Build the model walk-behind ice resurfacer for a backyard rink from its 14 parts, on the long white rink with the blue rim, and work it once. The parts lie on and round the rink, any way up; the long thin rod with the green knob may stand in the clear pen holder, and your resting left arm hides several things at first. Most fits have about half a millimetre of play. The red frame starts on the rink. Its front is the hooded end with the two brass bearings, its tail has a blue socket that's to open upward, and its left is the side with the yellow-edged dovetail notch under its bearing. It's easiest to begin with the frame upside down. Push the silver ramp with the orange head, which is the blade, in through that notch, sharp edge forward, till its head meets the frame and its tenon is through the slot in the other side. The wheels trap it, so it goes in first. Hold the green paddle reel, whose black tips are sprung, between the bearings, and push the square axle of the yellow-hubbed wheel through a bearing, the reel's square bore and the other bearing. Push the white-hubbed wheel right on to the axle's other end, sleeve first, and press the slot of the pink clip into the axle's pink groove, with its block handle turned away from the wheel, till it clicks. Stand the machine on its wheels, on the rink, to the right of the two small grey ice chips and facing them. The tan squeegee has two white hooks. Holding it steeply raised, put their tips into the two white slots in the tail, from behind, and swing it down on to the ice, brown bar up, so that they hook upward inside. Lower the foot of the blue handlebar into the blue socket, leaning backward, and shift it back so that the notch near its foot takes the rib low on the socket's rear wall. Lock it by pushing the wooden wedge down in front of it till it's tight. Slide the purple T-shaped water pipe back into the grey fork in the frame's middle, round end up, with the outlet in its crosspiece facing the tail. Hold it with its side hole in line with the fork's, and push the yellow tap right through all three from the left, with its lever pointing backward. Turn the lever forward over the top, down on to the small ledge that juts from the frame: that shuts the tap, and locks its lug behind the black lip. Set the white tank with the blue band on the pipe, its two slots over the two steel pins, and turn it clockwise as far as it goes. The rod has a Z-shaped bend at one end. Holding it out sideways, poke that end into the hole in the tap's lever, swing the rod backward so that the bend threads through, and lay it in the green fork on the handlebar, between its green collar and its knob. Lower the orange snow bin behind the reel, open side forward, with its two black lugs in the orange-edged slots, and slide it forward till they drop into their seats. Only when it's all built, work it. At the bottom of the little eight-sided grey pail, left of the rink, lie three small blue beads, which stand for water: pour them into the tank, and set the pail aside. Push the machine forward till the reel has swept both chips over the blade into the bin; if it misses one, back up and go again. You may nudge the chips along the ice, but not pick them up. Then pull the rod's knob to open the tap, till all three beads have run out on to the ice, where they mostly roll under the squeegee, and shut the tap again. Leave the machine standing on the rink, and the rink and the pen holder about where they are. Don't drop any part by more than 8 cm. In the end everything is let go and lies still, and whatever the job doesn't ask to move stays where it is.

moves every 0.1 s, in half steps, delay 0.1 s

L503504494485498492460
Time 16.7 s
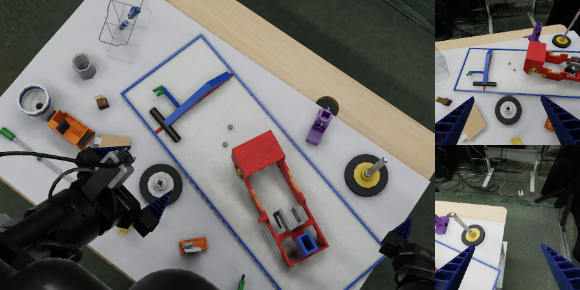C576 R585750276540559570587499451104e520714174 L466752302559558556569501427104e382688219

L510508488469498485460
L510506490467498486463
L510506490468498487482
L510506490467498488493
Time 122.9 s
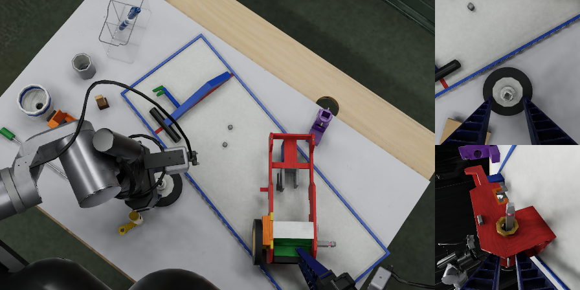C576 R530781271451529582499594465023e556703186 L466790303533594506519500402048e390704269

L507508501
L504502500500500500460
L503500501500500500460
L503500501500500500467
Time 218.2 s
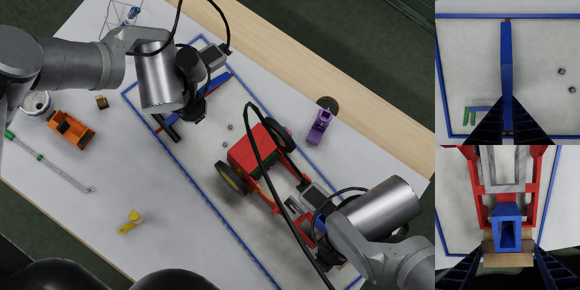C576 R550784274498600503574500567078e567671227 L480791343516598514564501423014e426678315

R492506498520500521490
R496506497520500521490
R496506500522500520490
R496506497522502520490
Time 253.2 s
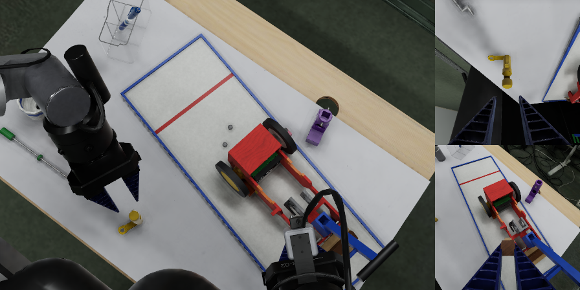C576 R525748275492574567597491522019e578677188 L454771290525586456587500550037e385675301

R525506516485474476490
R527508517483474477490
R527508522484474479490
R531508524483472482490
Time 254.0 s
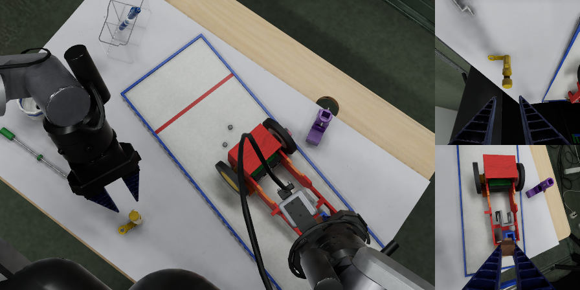C576 R534752281493589546578476557019e580665207 L454771290525586456587500550037e385675301

R509516509498492496490
R508512507496494497490
R505510504496496497490
R505508509498496496490
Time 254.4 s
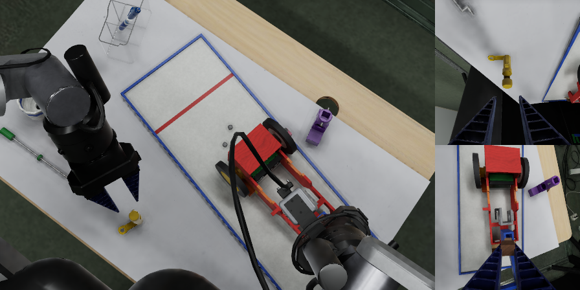C576 R536756282493590543575476562019e579665209 L454771290525586456587500550037e385675301

R503510505498494496490
R504508507499494498490
R505506504
R502502504
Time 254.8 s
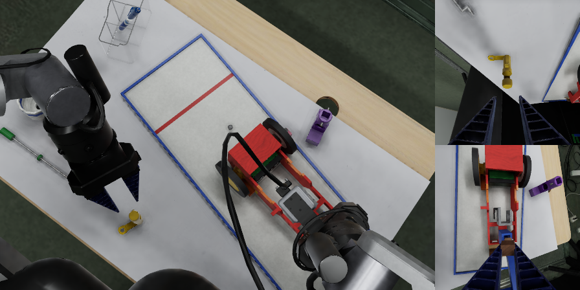C576 R537758283493591542572476565019e579665211 L454771290525586456587500550037e385675301

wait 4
R501500502
R499502503
R498506501
R500508500
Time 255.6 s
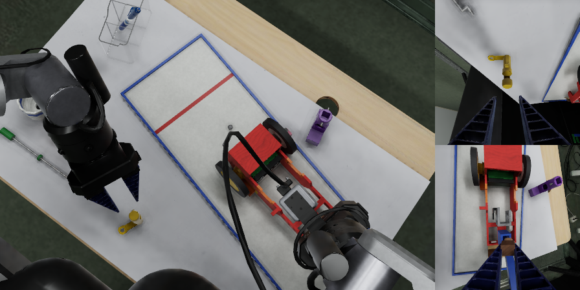C576 R537758284493591542572476565019e578665211 L454771290525586456587500550037e385675301

R502508499
R499508498
R496506497496500502490
R495504496494500506490
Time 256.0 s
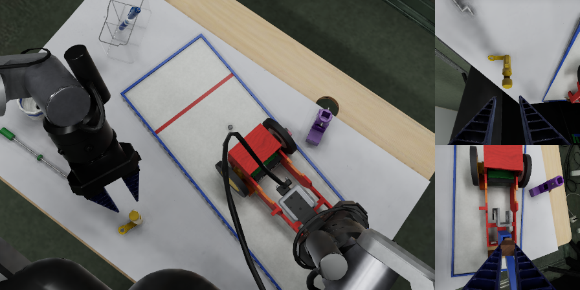C576 R537760283493591541572476565019e578665212 L454771290525586456587500550037e385675301

R501500502493500508490
R505500504491500509490
R508498507491500509490
R508498507491500509490
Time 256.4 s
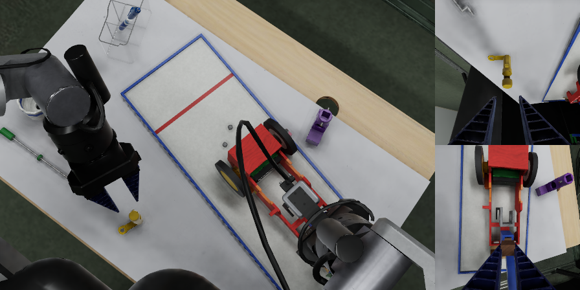C576 R536760283487593535573485567019e578664213 L454771290525586456587500550037e385675301

R509498509491502509490
R509500509492502511490
R507498510492500511490
R508498507490502510490
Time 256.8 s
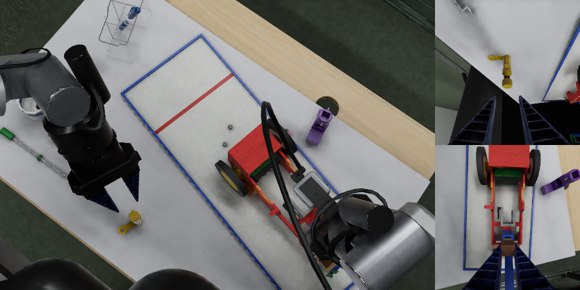C576 R538760284479594529574496568019e578662214 L454771290525586456587500550037e385675301

R506500508494502506490
R505506504
R501508502
R500510500
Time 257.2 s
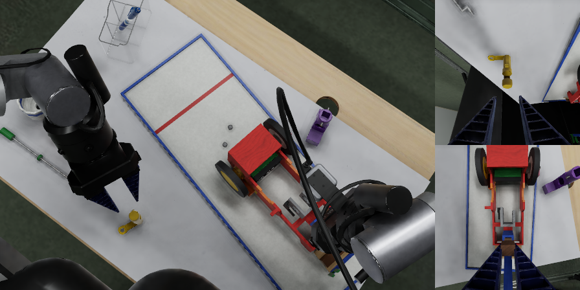C576 R538761285476594525574501567019e577663216 L454771290525586456587500550037e385675301

R500506500
hold
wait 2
R502502499
R502504499500502500490
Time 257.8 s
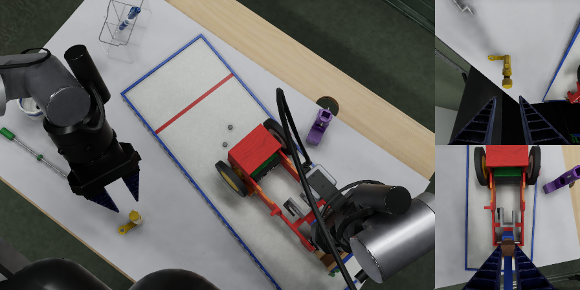C576 R538762285476594525574501567019e577663216 L454771290525586456587500550037e385675301

R502508499
R502512499
R501514497
R499514498
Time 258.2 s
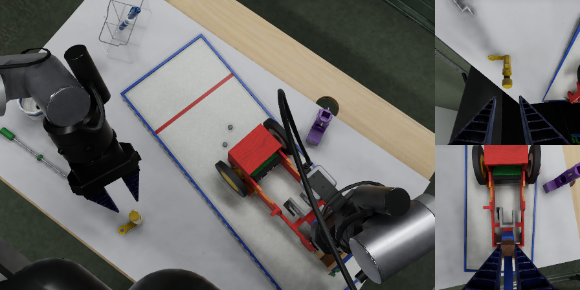C576 R539763285476594526575501566019e577664216 L454771290525586456587500550037e385675301

R500514500
R500512500
R501514497
R502514495
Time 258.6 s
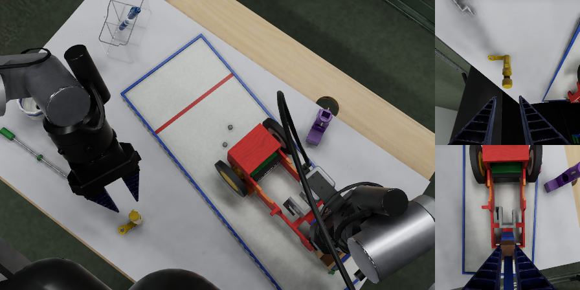C576 R539766285476594526575500566019e576666216 L454771290525586456587500550037e385675301

R502514495
R503514496
R503516496
R503516496
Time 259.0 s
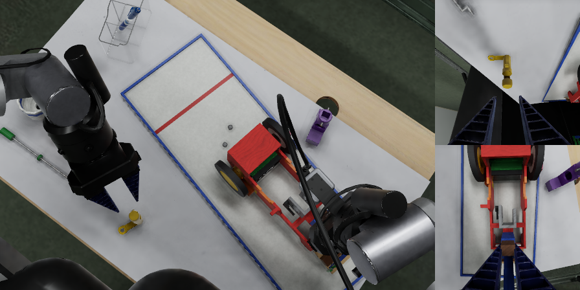C576 R539768285476594526575500567019e576667216 L454771290525586456587500550037e385675301

R500514496
R501510497
R501510497
R501512497
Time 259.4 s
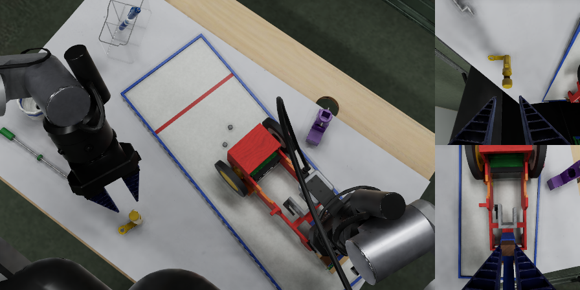C576 R539770285476594526575500567019e575668216 L454771290525586456587500550037e385675301

R500510496
R500508496
R501508493
R501508493
R501508493
R501508493
R501508493
R501508493
R501508493500502500515 L503506496
R501508493500502500515 L503514494
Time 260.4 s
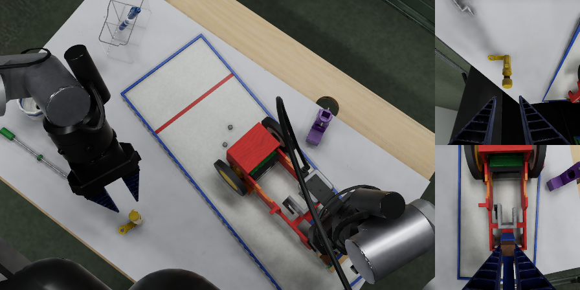C576 R539771285476593527575500567020e575669216 L454771289525586456587500550037e385675301

R501506493498500501512 L502518492
L503518494
L505518493
L503510496
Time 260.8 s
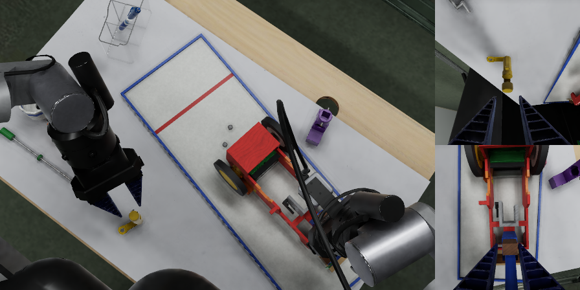C576 R539772284476594526575500566033e575669216 L455774288525586456587500550037e386678300

L503510496
L503516494
L502518492
L502514495
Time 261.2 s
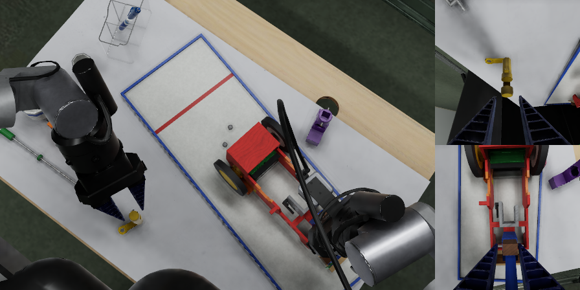C576 R539772284476594526575501566034e575669216 L456777286525586456587500550037e387680299

L503512496
L503512496
L503512496
L502512495
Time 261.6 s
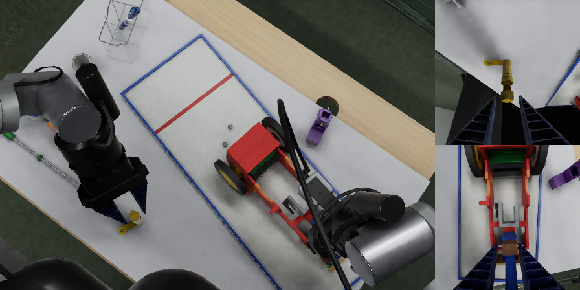C576 R539772284476594526575501566034e575669216 L456779285525586456587500550037e388681299

L501508497
L500504500500500500462
L498502501500500500462
L500500500500500500477
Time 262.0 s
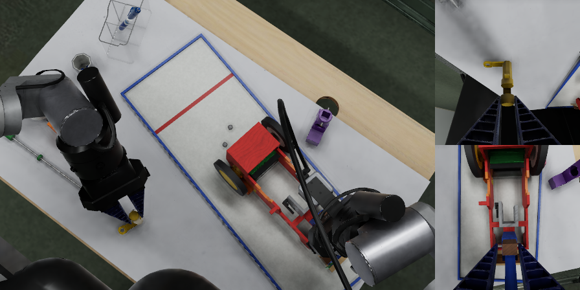C576 R539772284476594526575501566034e575669216 L457781285525586456587500550020e388682299

L500500500500500500481
L500500500500500500481
L500500500500500500481
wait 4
R506460490505496497500 L501462502508502498490
R512420480510494493500 L504422503514504497490
R497430490518486488500 L510440502526510493490
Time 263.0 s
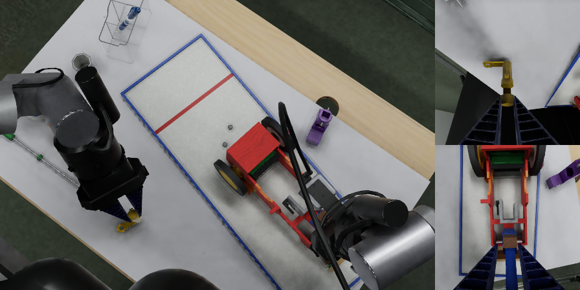C576 R540767283478593528574498567034e577667213 L456776285525588459587498550020e386679299

R477460499525478487500 L511478499534512491490
R469476496527476488500 L509492491533514489490
R471482493525478487500 L508494494533516489490
R470484491523478488500 L508494494533516489490
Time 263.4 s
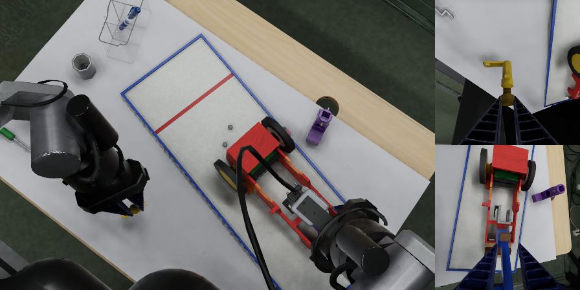C576 R538757284483589543563476574034e581662206 L459771287528594480590481540020e381672299

R474484494525476487500e503522460 L510494493530516488490
R474484494526476489500e502524458 L510494493528518489490
R472484494524476490500 L511496494530518488490
R473484496523476488500 L508496494530518488490
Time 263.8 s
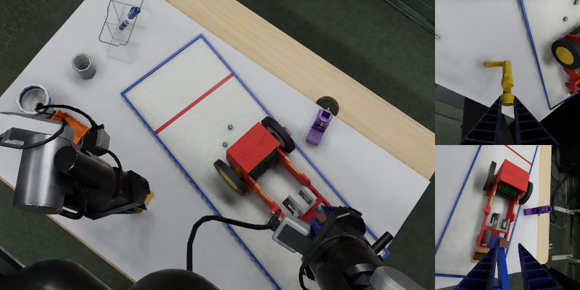C576 R534753284483581556545456577034e581666199 L460770288534594500592467521020e377672294

R473488496523476488500 L507496492528520489490
R474490494521474489500 L510496493527522490490
R474490494521474489500 L511496494526522489490
R475490495523474488500 L509496495526522489490
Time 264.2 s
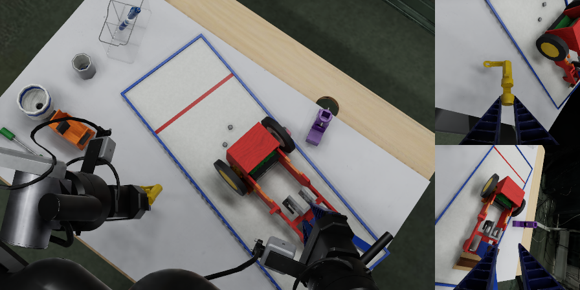C576 R529749284479572567525438574034e581668193 L462769288543589515590457498020e374675287

R474492494521472489500 L506496494527524490490
R476494493519472490500 L507496496524526490490
R479496495520474487500 L505500497524526490490
R479496495520474487500 L503500501525526491490e484502466
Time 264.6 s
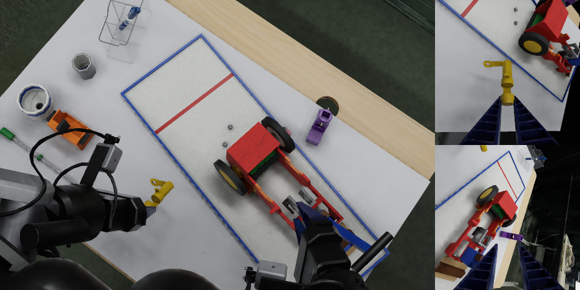C576 R524746284471562573504424565034e581670188 L465768288554581523583452472020e371676281

R478494498518472488500 L504500498523526492490
R481496499518472486500 L505498502522526490490
R481496499518472486500 L505500502522528490490
R480498497518470488500 L504500503523530492490
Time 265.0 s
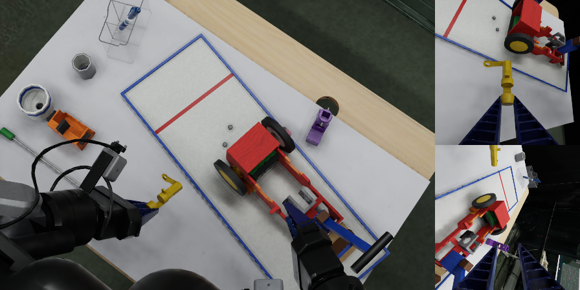C576 R520744284461554575483416552034e580672184 L467767288565572524571454447020e368675276

R481498499518470486500 L504500503521530493490
R483500498518472486500 L505500502519530492490
R479498500518470486500 L505500504519530492490
R481502499515472485500 L505498504520532494490
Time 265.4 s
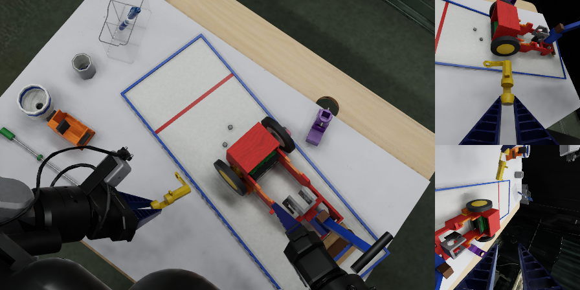C576 R515743284450549572464413534034e579674183 L468767288574564519554460426020e368675275

R479500500515470485500 L505498504520532494490
R477500499515470485500 L506498503517534493490
R480502501515470485500 L506500503515534494490
R480502501515468485500 L506498506518534495490
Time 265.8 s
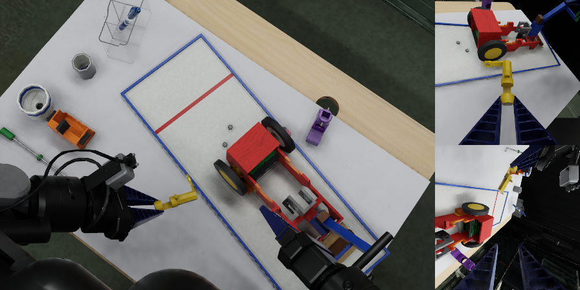C576 R511743283440547565449415514034e578676184 L470766288581559507531468411020e368675276

R483502502516470483500 L506498506518534495490
R480502501514470484500 L507498505513536495490
R478502501514468484500 L506498506513536495490
R479506500513470482500 L506498506514536497490
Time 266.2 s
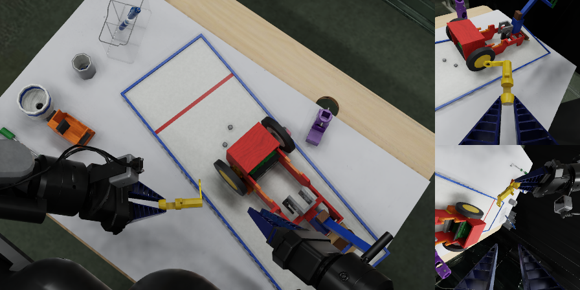C576 R507743284432548555438422492034e578677189 L472766288583555492505477403020e371676282

R479508500513470482500 L506500503512536498490e524496546
R477508499513468482500 L506498503511538499490
R479510500510470481500 L504500503509538500490
R479510500510470481500 L506498503511538499490
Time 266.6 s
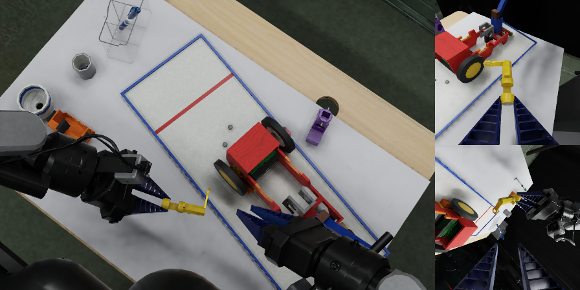C576 R503744284428553544432433470034e578676196 L473765288579555474478486404020e376676290

R478512498512468480500 L506498503509538500490
R480512497511468478500 L503500505504522500490
R480512497509470479500 L501502506
R478514498511470478500
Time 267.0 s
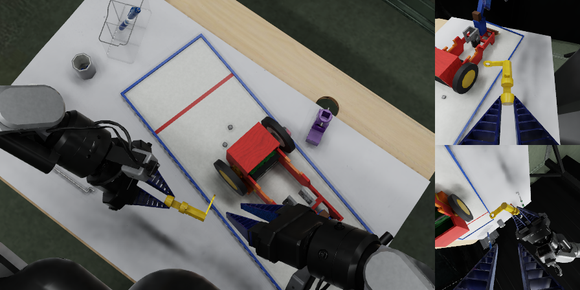C576 R499746284428561533432447450034e577674205 L474765289573556461459490409020e381676296

R478516498511470478500
R480516497508470477500
R480516497510470476500
R480518497510470476500
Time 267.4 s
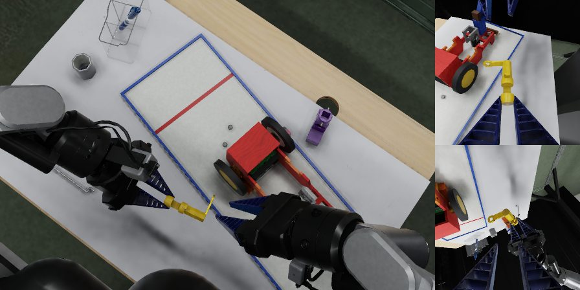C576 R495749284432570523438462432034e575670215 L474765289573556461459490409020e381676296

R479520495507472476500
R483518498507474476500
R485514497508476480500
R488514495506482486500
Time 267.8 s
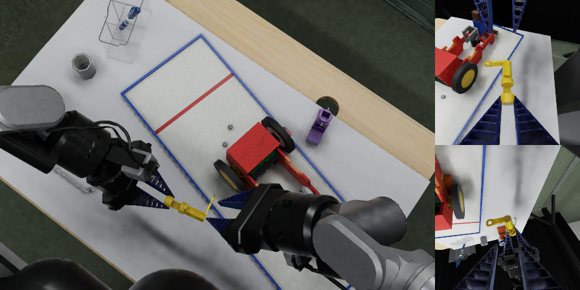C576 R491752284441579516447477418034e571665225 L474765289573556461459490409020e381676296

R495510496502492492500
R495508498502492492500
R492510498503488489500
R489510497505488488500
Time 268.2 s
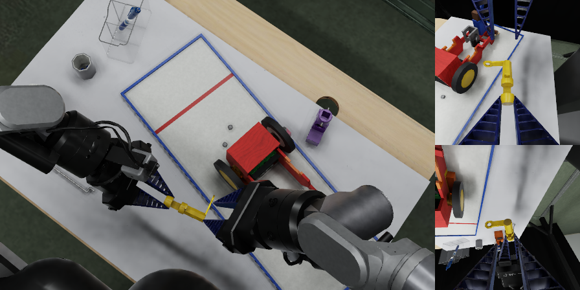C576 R490754284446583514453484413034e569663230 L474765289573556461459490409020e381676296

R492512498505488488500
R491508496502490492500
R496506497500494496500
R501504497
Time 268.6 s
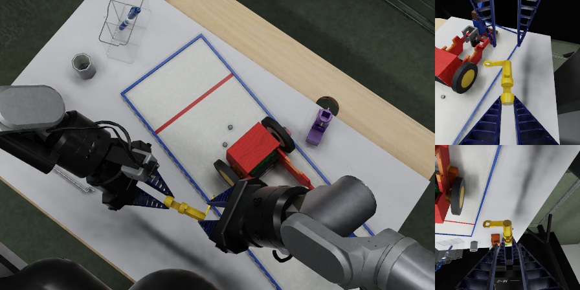C576 R488755284451586513458489410034e566661234 L474765289573556461459490409020e381676296

hold
hold
R498502496
R498502496
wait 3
R494518501
R487530505
